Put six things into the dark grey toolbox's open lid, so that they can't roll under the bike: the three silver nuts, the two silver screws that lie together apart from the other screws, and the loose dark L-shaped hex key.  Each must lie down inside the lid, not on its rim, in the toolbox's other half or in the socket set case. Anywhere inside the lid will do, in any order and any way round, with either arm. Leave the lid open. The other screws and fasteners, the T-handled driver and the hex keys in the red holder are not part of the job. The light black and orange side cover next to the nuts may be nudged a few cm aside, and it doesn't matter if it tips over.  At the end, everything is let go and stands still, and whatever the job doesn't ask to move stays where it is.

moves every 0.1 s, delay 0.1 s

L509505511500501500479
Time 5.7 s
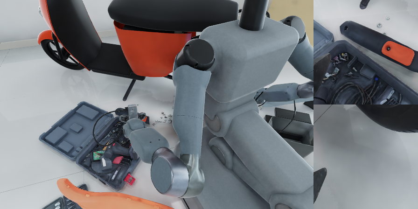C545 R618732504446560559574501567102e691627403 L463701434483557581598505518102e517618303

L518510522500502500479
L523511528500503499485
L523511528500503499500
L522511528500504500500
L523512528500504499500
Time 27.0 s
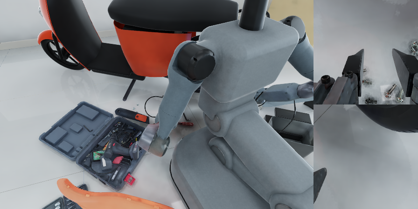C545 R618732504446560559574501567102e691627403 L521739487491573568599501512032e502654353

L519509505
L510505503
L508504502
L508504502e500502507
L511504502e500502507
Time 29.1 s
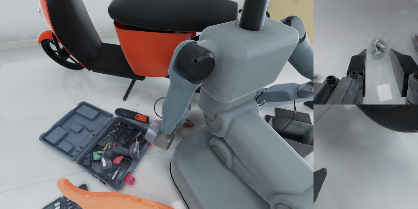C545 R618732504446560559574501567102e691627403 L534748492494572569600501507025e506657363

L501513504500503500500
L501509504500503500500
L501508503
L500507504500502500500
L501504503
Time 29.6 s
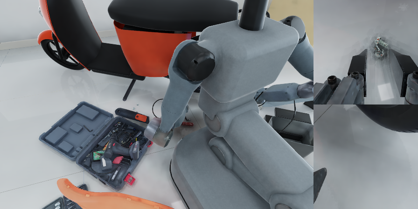C545 R618732504446560559574501567102e691627403 L534753494498573569600501502025e505658366

L500504502
L501505502
L501505502
L501502502
L501500502
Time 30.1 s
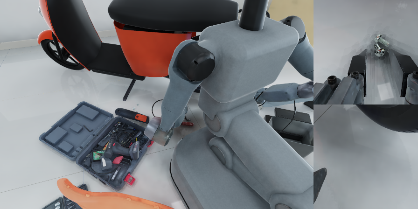C545 R618732504446560559574501567102e691627403 L534755495498573569600502502025e505658368

hold
hold
L501500500500500500476
L501500500500500500476
L501499501500500500487
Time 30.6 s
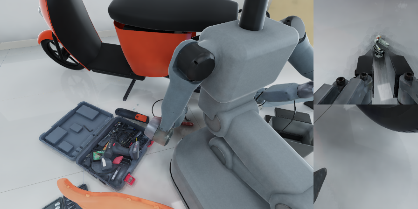C545 R618732504446560559574501567102e691627403 L534755495498573569600502502010e505658367

L500499501500500500492
L500500500500500500492
L500500500500500500492
L500478500
L500456500
L502464503
L503485503
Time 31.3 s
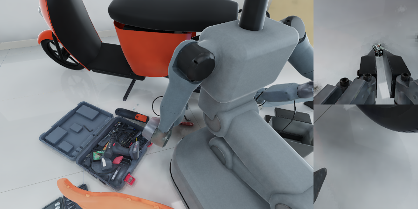C545 R618732504446560559574501567102e691627403 L534744496498572569600502502010e503657365

L501500498
L499501498
hold
hold
hold
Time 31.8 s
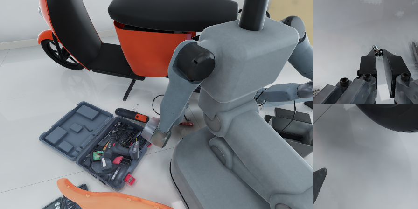C545 R618732504446560559574501567102e691627403 L534744495498573569600502502010e501656364

L487494497
L473489494
L465486493
L468486494
L469486494
L467486494
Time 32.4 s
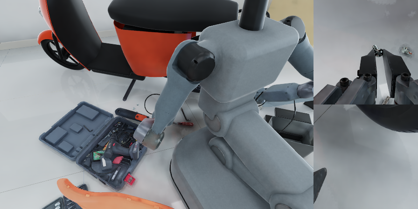C545 R618732504446560559574501567102e691627403 L519739491498573569600501502010e493651359

L467486493
L467486493
L467487493
L466489493500498500492
L466490493500495500492
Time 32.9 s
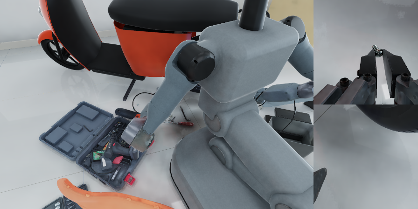C545 R618732504446560559574501567102e691627403 L501732487497573568600501503010e483644353

L467491493500495500492
L466493493500495500492e488488492
L464495492500494500492
L464495492500494501492
L464497492500493501492
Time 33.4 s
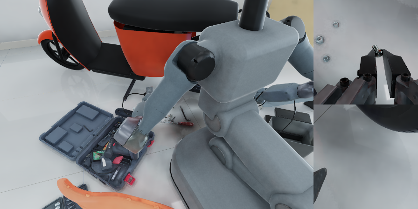C545 R618732504446560559574501567102e691627403 L482729483489573567599501514010e478639349

L463499492500493500492
L463501492500493500492
L462502491500492501492
L463502491500492501492
L463503490499492500492
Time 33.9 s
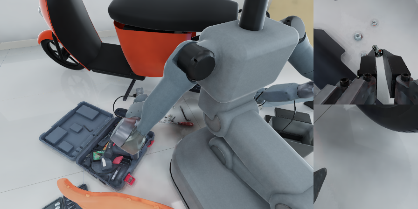C545 R618732504446560559574501567102e691627403 L466729479481573566597501526010e477637346

L461502491499491500492
L461502491500491501492
L462503490500492501492
L462503489499492500492
L461502491499491500492
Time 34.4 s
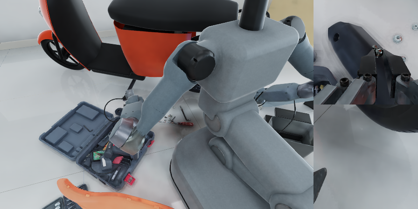C545 R618732504446560559574501567102e691627403 L448730474472573562592501540010e476636345

L462502492500491500492
L462501492500492500492
L462501492500492501492
L461500492500492501492
L462501492500492500492
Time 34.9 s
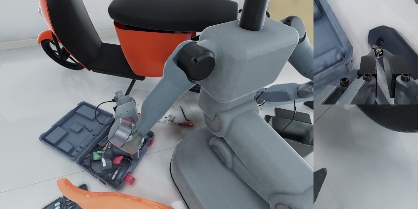C545 R618732504446560559574501567102e691627403 L429730470463573557585501553010e475635347

L462501493500492500492
L462501493500493500492
L463503492500493500492
L462505491499493500492
L463506492500493500492
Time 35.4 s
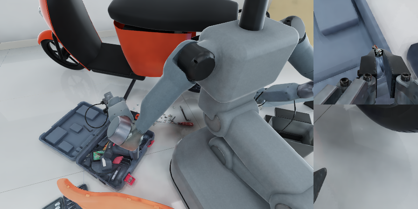C545 R618732504446560559574501567102e691627403 L411732465457574552578501563010e474636351

L465511493500494500492
L467517492500494500492
L468520492499494501492
L475524493499497500492
L483525496
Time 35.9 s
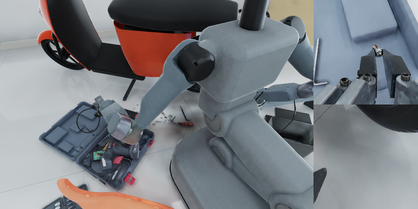C545 R618732504446560559574501567102e691627403 L396739463453574548572501569010e474639358

L486524495e505509519
L490520496e505508517
L491515497
L493507498
L497507500
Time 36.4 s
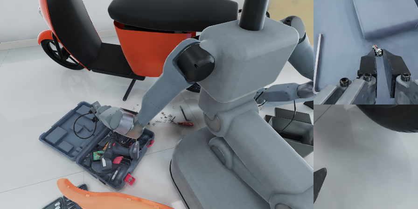C545 R618732504446560559574501567102e691627403 L391748460452574547571501570010e475641366

L498507501
L498508500
L497508500
L498508500
L498508500
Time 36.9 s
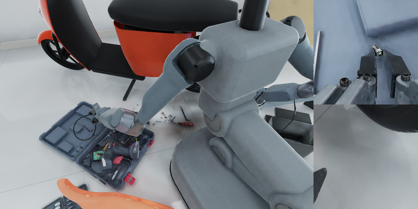C545 R618732504446560559574501567102e691627403 L390752461452574548572501570010e475642369

L498506500
L499503500
hold
hold
hold
